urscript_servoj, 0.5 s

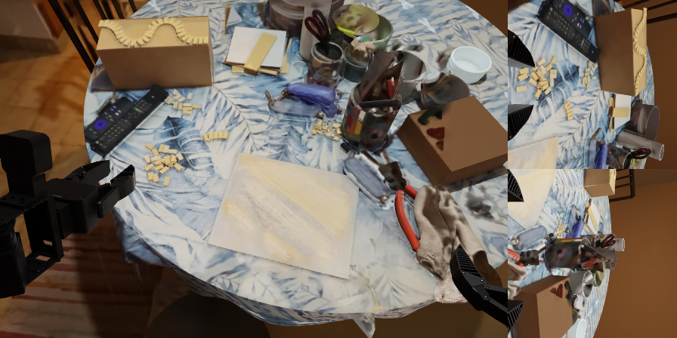R joints 22 -8 -47 -162 -25 63 37, 371 -331 196, 93 25 -26, 26 -97 0, 94. L joints -12 34 14 -135 98 77 53, 476 230 162, 82 -23 -53, -22 -97 8, 41. Camera 153 -14 692, 54 2 -84, 4 -100 0
servoj([0.3926, -0.1325, -0.8127, -2.8208, -0.4440, 1.1052, 0.6504]) # right
rq_move(0) # right
servoj([-0.2096, 0.6018, 0.2426, -2.3527, 1.7143, 1.3497, 0.9165]) # left
rq_move(144) # left

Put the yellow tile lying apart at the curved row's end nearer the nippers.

servoj([-0.9751, 0.5777, -0.7254, -1.4163, 2.2776, 1.0874, 1.5233]) # left
rq_move(190) # left
